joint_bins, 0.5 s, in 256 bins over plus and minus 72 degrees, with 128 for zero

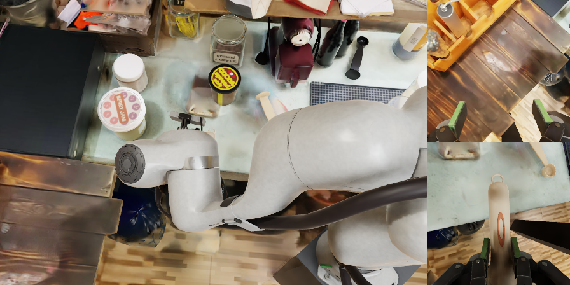R joints -38 1 70 -137 -28 121 107, 410 -148 164, 3 -44 -90, -82 -53 23, 33. L joints 5 -62 5 -159 0 127 11, 354 354 406, 50 0 -87, -1 -100 0, 91. Camera 145 32 1100, 28 -24 -93, -65 -76 0

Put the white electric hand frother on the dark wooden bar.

135 147 137 140 104 135 103 1 128 128 128 128 128 128 128 255
